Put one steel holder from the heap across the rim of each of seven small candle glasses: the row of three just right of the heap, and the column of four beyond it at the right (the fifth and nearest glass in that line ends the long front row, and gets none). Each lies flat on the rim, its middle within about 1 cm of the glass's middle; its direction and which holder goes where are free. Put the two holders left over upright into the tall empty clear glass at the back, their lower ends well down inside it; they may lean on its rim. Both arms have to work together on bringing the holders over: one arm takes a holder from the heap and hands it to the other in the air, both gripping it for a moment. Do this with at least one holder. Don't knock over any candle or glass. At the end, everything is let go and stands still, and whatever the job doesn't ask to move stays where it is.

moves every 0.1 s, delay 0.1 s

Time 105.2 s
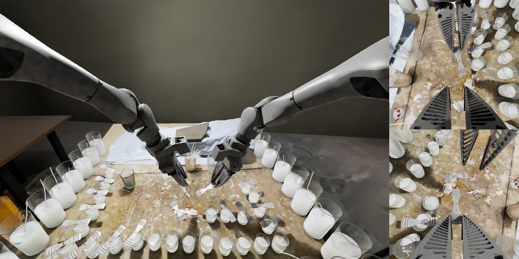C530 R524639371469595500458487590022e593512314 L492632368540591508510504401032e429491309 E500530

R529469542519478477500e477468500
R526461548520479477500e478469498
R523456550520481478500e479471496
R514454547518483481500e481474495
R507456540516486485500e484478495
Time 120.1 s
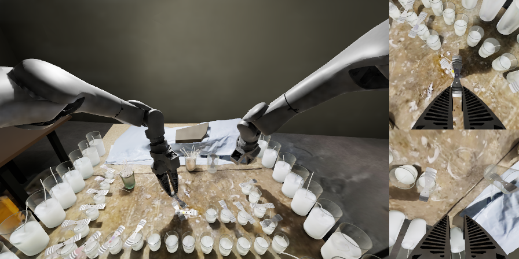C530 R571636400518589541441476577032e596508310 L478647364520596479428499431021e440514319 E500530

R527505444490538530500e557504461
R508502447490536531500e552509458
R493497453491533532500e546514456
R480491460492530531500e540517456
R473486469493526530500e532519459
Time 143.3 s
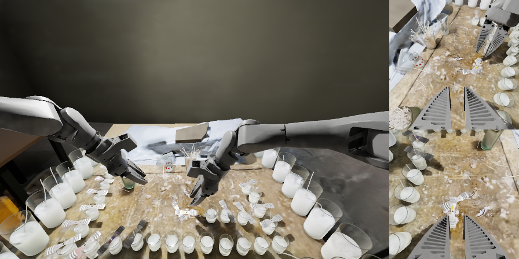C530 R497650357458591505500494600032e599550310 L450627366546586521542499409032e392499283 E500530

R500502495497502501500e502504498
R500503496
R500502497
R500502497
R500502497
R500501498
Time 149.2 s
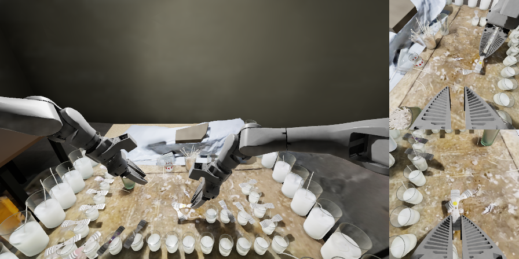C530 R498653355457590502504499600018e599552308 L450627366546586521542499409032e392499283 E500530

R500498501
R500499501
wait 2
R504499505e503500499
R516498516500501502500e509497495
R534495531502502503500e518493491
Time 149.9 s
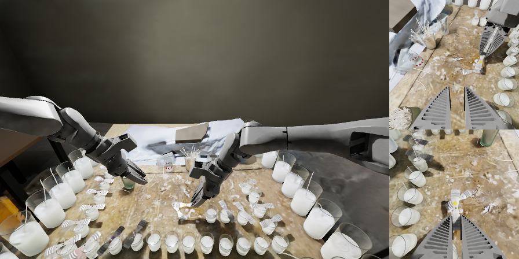C530 R499652356456590502504500600018e601552308 L450627366546586521542499409032e392499283 E500530

R555493540502503503500e525490486
R573489543503502503500e528488482
R590487539503501501500e530487478
R601485528e530487475
R606486515502499498500e528488473
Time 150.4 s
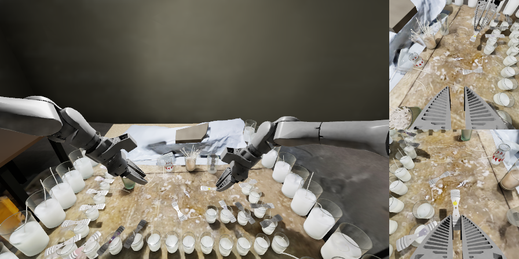C530 R537646374452588505506498600018e613546299 L450627366546586521542499409032e392499283 E500530

R604489502502498497500e525490473
R592491491500498497500e521492475
R573494486499498497500e515495480
R545497490500499497500e509497487
R520500495e504499494
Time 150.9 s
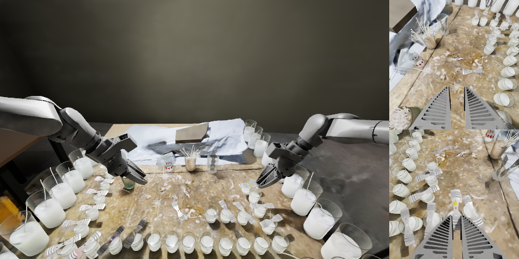C530 R574641372456590504503497600018e622543289 L450627366546586521542499409032e392499283 E500530

R506502497
R502502497
R501502497
R502503498
R501502498
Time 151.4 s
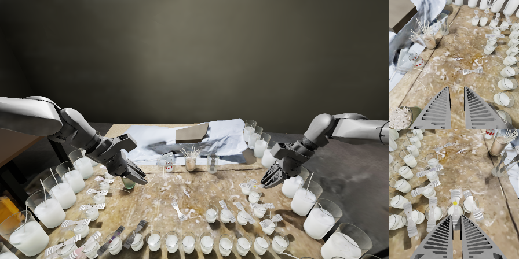C530 R577641371457590504503497600018e623543288 L450627366546586521542499409032e392499283 E500530

R501502499
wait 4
R500507500
R500512501
R499516501
R498515501499499500500
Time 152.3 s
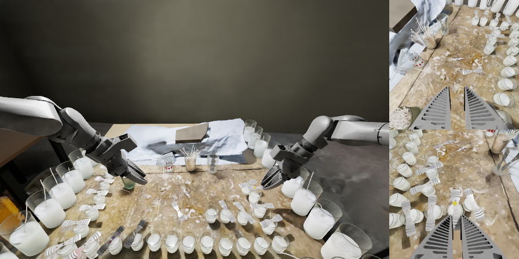C530 R578645372457590504502497600018e623544289 L450627366546586521542499409032e392499283 E500530

R498514500
R497513500
R497507500
R497505500
R497505501
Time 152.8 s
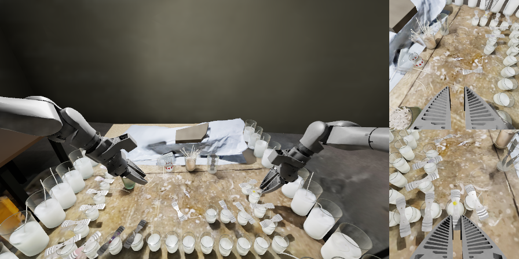C530 R578650372458591503501498600018e621546290 L450627366546586521542499409032e392499283 E500530

R497505501e499497503
R497504501e499496503
R498499503501500500515
R499500503501500500515
R499499502500500500509
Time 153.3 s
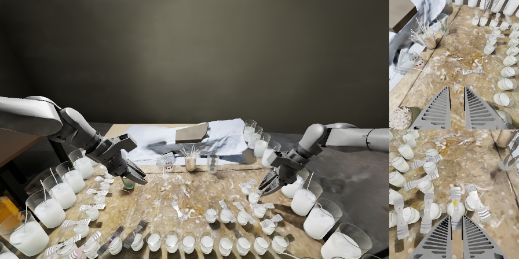C530 R577652371457590503501498600027e620545291 L450627366546586521542499409032e392499283 E500530

hold
hold
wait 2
R500497501
R500494501
R499489500
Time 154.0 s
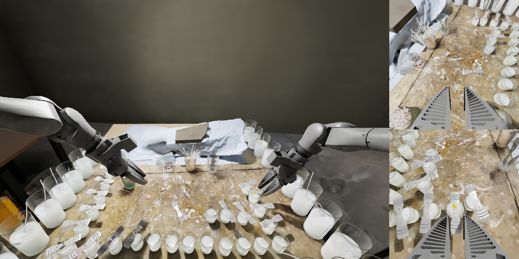C530 R577651372458591503501497600032e620545291 L450627366546586521542499409032e392499283 E500530

R500486500
R501485500
R501485500
R501491500
R502498500
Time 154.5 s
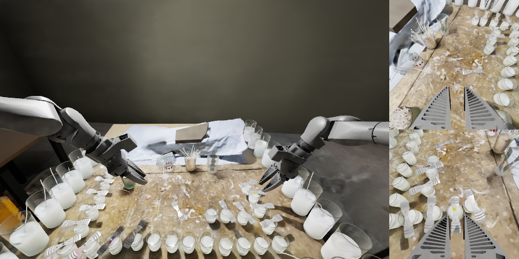C530 R577644372457590503501497600032e622542290 L450627366546586521542499409032e392499283 E500530

R502501499
R502501499
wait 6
R495500502501500501500e500500500
R483497507502501503500e499499502
R465493515504501506500e496499506
R447488522505501509500e493499510
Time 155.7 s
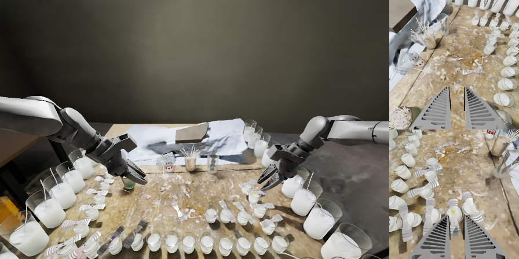C530 R573643374455589505502496600032e622542291 L450627366546586521542499409032e392499283 E500530

R432484525506501512500e491499513
R420480526507502514500e489498514
R410474526507503515500e488497516
R404469524506505517500e485497518
R403468521504507517500e483497519
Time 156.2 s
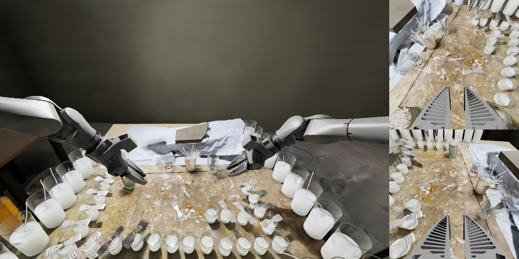C530 R535633387436575517510486598032e617541297 L450627366546586521542499409032e392499283 E500530

R404468517502508517500e481496520
R407471512500510516500e479496521
R413475507498511515500e478495520
R422482502495513513500e476495520
R431491497493514510500e475494519
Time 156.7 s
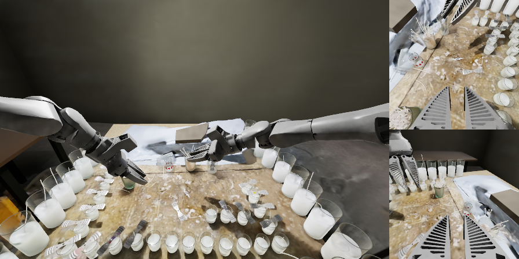C530 R486617395422553534537494593032e606538307 L450627366546586521542499409032e392499283 E500530

R442502491490515506500e474494518
R453513485489515503500e474494517
R466527477488515499500e474494515
R477535471487515495500e473494514
R488540465487515492500e474494513
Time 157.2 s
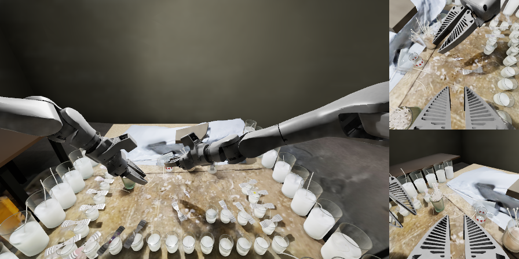C530 R467627388433560545563512577032e593535315 L450627366546586521542499409032e392499283 E500530

R501545459487513489500e475495511
R510546455488511487500e476495509
R518543454489510485500e477495508
R524539454490509485500e479496507
R527533456492507486500e482496505
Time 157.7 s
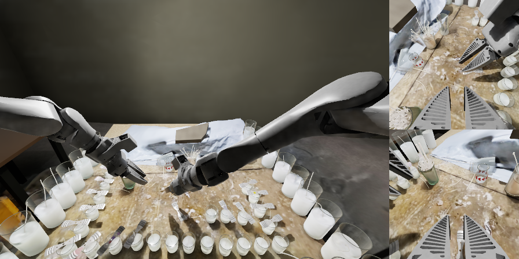C530 R475650367461582542581509558032e582533319 L450627366546586521542499409032e392499283 E500530

R527527462493506487500e484497504
R523519470495505489500e487498503
R518513477496503492500e490498502
R511508486498502495500e494499501
R505503495e497500501
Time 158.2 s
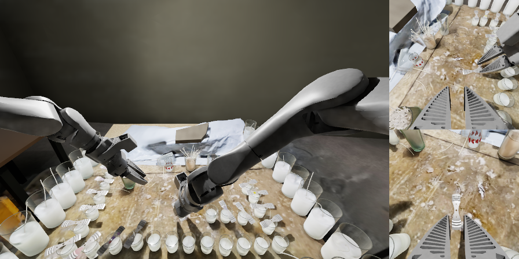C530 R486660354479590537585499552032e577532320 L450627366546586521542499409032e392499283 E500530

R501501498
hold
hold
hold
R501507499499501500500
R500513499498500500500
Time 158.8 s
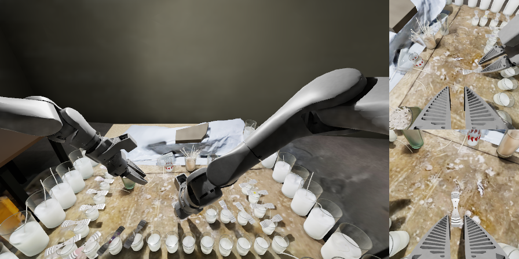C530 R486660353479590537586498552032e576532321 L450627366546586521542499409032e392499283 E500530

R500516497
R500512496
R499508497
R499506500
R499505500
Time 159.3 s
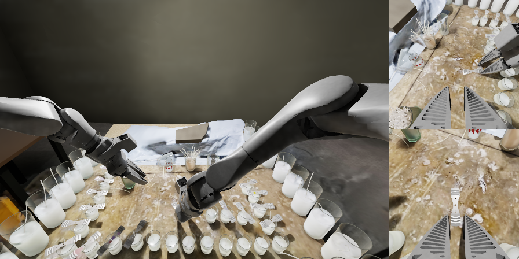C530 R487665352480591536586499551032e575535321 L450627366546586521542499409032e392499283 E500530

R498504500
R498503500
R499503500
R499503500
R499503500
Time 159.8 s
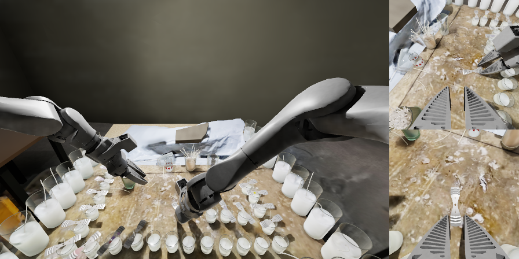C530 R487667352480591536586499551032e575536320 L450627366546586521542499409032e392499283 E500530

R499503501e496499501
R499503501e496499501
R499503501499500500495
R499503501499501500495
R499503501500500500495
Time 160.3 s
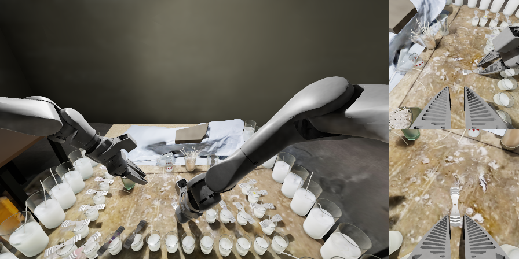C530 R487667353480591536586499552029e574535321 L450627366546586521542499409032e392499283 E500530

R499502498499500500495
R500501498499500500495
R500501499500500500495
R500502499500500500495
R500502499499500500495
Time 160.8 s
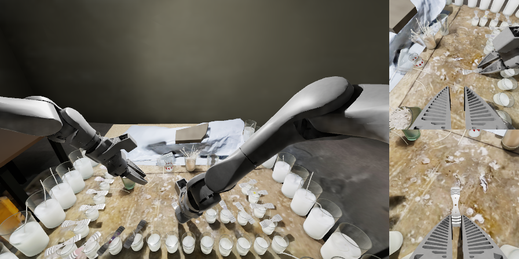C530 R486667353480591536586499552020e574535321 L450627366546586521542499409032e392499283 E500530

R500501500500500500495
R500501500500500500495
R500501500500500500495
R500501500500500500509
R500498500
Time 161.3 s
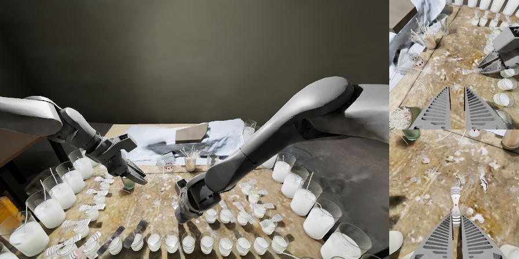C530 R486667353480591536586499552018e574534321 L450627366546586521542499409032e392499283 E500530

R500495500
R500490501
R499485502
R498483501
R499484501
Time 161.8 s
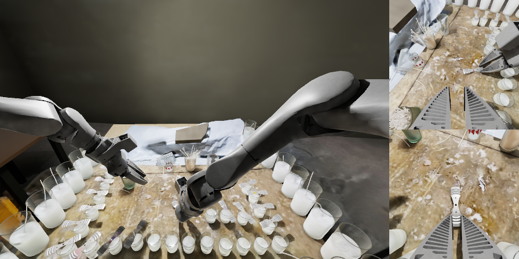C530 R487662352480591536586499552018e575531321 L450627366546586521542499409032e392499283 E500530

R499484501
R499483502
R499483502
R499483502
R498483501
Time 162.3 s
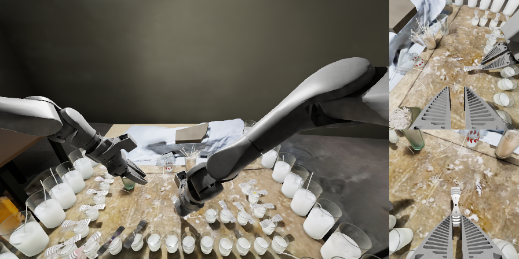C530 R487655352480591536586499552018e576526321 L450627366546586521542499409032e392499283 E500530

R498483501
R499483501e499483500
R499484501e499483500
R499484502
R499484501
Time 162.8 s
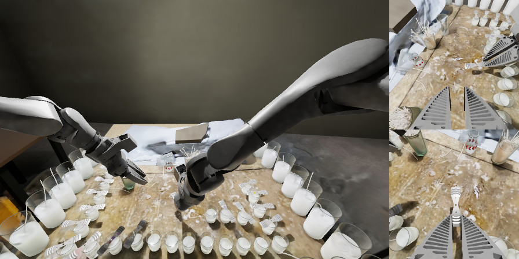C530 R487648352480591536586499552018e577520320 L450627366546586521542499409032e392499283 E500530

R498489501
R499495501
R499498500
hold
hold
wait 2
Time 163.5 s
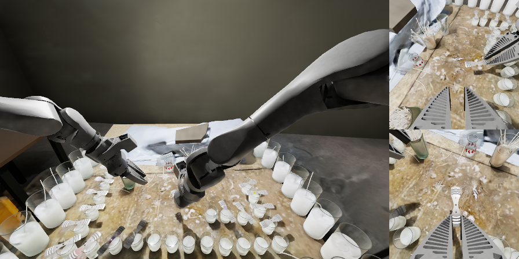C530 R487645352480591536586499552018e578518320 L450627366546586521542499409032e392499283 E500530

hold
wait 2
R509501500500501500500e504497500
R531502498501504499500e515488496
R557501495503508499500e527479490
R567495489503510500500e534472484
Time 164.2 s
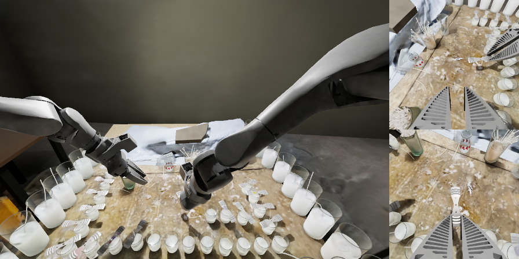C530 R496646351483591537588497548018e581514318 L450627366546586521542499409032e392499283 E500530

R563488482502512501500e535471480
R549485481502511503500e530476481
R530488488502507503500e521484486
R509492497501503502500e509493494
R500497502
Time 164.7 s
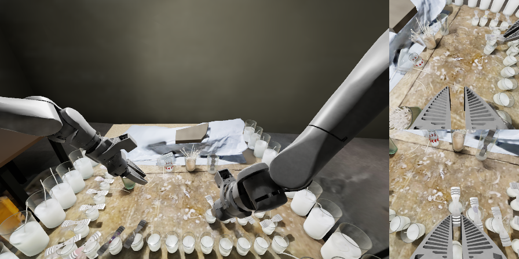C530 R522642342488590541594498533018e595504311 L450627366546586521542499409032e392499283 E500530

R500500502
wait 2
R499506502
R499512503
R499516503
R499517502
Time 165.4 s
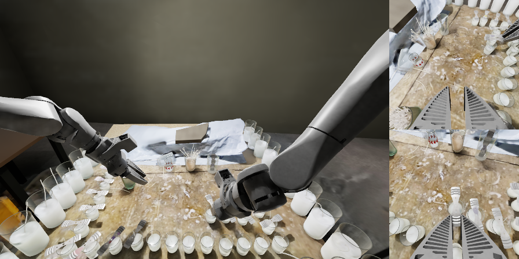C530 R521644344487590542594498533018e595505311 L450627366546586521542499409032e392499283 E500530

R499515501
R499513500
R500511500
R500510500
R500508500
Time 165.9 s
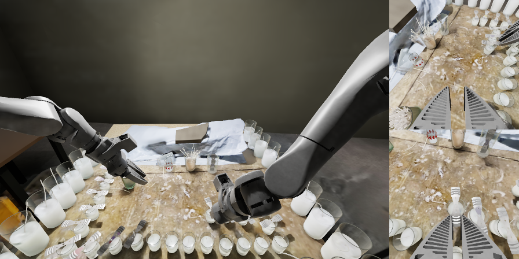C530 R521649344487590542594498533018e593509313 L450627366546586521542499409032e392499283 E500530

R500506500
R501504500500500500515
R501503500500500500515
R500503500500499500509
R500502500
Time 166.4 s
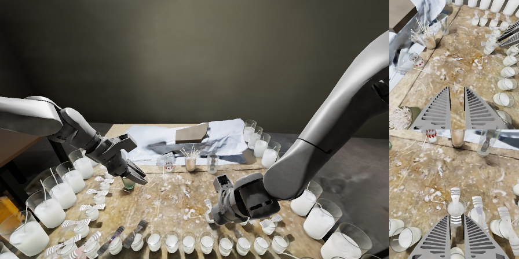C530 R521650344487590542595498533031e593510314 L450627366546586521542499409032e392499283 E500530

R501502500
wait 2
R500498500
R500495500
R500490500
R500486500
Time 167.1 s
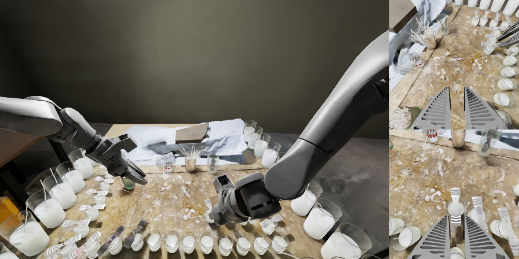C530 R521650344487590542594498533032e593510313 L450627366546586521542499409032e392499283 E500530

R499483501
R499483502
R499489502
R498495501
R498498500
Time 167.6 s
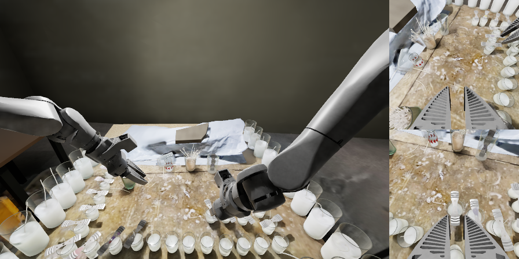C530 R521644344487590542594498533032e595505311 L450627366546586521542499409032e392499283 E500530

R499498500
R499499500
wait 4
R497499502500500501500e502500500
R488494509501497504500e505500498
R478488519503494507500e510500495
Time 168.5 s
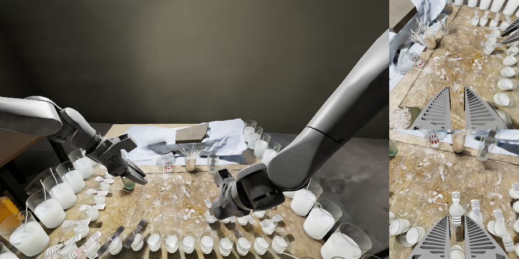C530 R519643345484590541594500535032e596505310 L450627366546586521542499409032e392499283 E500530

R471481528506490510500e514501493
R467475533507487512500e518501490
R471471534508486512500e522502487
R477467534509484510500e524503485
R487467531509483508500e526504482
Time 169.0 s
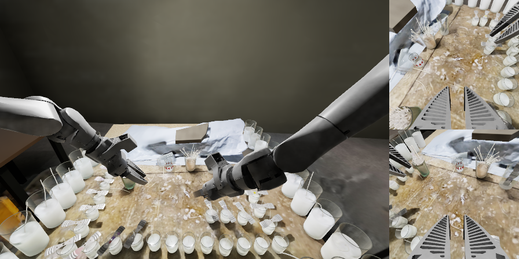C530 R502630357458580544582512556032e604505305 L450627366546586521542499409032e392499283 E500530

R498469528509482506500e526505480
R512475524509482503500e526506478
R528484520507483499500e526508476
R542493516505485496500e525510476
R554500513504488493500e523511475
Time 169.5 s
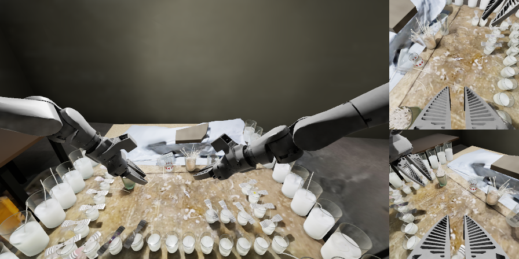C530 R504617366439571536557507582032e616508295 L450627366546586521542499409032e392499283 E500530

R564508509502490491500e521512475
R571513506500493490500e518512477
R574516503498496490500e516512478
R571515500497497490500e513512481
R566515498496499491500e510512484
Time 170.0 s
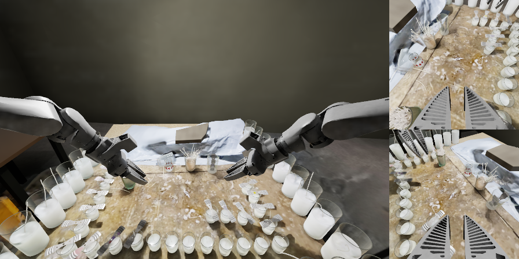C530 R540622368447581526542498591032e626514283 L450627366546586521542499409032e392499283 E500530

R556514497496501492500e508510487
R543511496497501494500e506508490
R526507498498501497500e503505494
R512504500e501502498
R506504500
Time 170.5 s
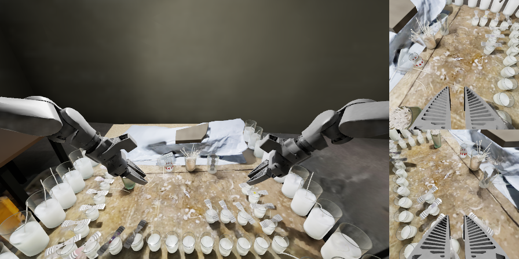C530 R557626367454586522542499591032e629517278 L450627366546586521542499409032e392499283 E500530

R504504499
R504504499
R504503500
R504503500
R502503500
R501502500
hold
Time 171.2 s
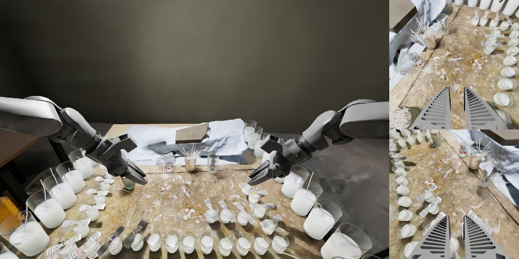C530 R558626366454586522542499591032e629517278 L450627366546586521542499409032e392499283 E500530

hold
hold
hold
hold
hold
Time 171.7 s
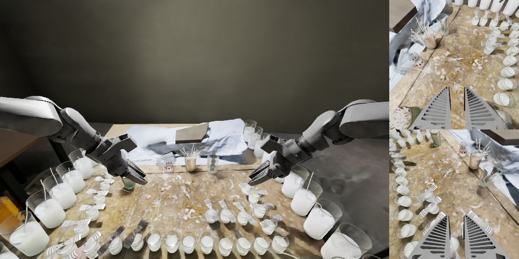C530 R558626366454586522542499591032e629517278 L450627366546586521542499409032e392499283 E500530

hold
hold
hold
hold
hold
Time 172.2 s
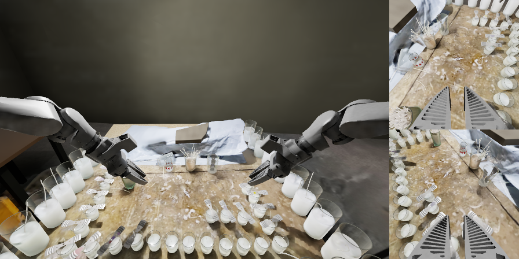C530 R558627366454586522542499591032e629517278 L450627366546586521542499409032e392499283 E500530

done
